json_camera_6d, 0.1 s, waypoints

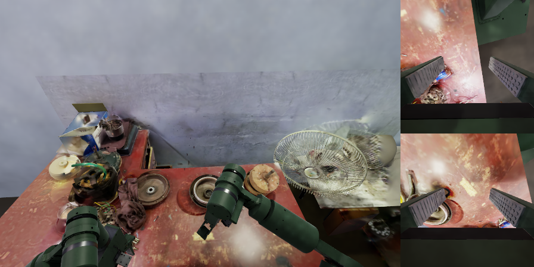R 41 343 702, -12 71 69, -64 48 -60, 85. L -247 440 615, -1 77 64, -26 61 -75, 85. Base. Head 0 39. Camera 831, 0 -77 -63
{"right": {"position": [0.041, 0.343, 0.702], "rotation": [0.759, 0.514, -0.399, -0.640, 0.477, -0.602], "gripper": 0.085}, "left": {"position": [-0.247, 0.440, 0.615], "rotation": [0.966, 0.169, -0.197, -0.260, 0.612, -0.747], "gripper": 0.085}, "base": [0.000, 0.000, 0.000], "head": [0.000, 0.685]}

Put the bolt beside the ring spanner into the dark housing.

{"right": {"position": [0.041, 0.343, 0.702], "rotation": [0.760, 0.514, -0.399, -0.639, 0.477, -0.603], "gripper": 0.085}, "left": {"position": [-0.248, 0.440, 0.615], "rotation": [0.966, 0.168, -0.197, -0.259, 0.613, -0.746], "gripper": 0.085}, "base": [0.005, 0.000, 0.000], "head": [0.000, 0.685]}
